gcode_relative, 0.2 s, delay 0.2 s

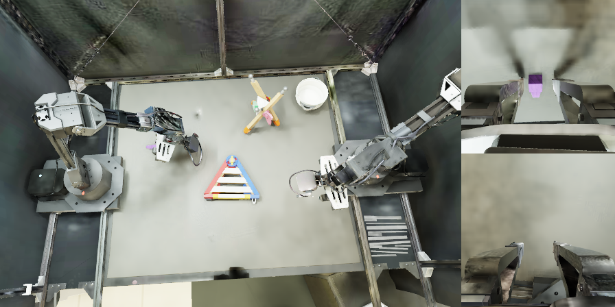R -94 -275 126, -2 17 -99, 100 9 0, 33. L 124 260 17, 5 47 -88, -99 13 1, 31. Camera -283 1 1022, 34 -1 -94, -5 -100 -1

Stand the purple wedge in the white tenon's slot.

T1 G91 G1 X0.0 Y0.0 Z0.0 A0.0 B0.0 C0.0 S34.1
T2 G91 G1 X0.0 Y0.0 Z0.0 A0.0 B0.0 C0.0 S31.8
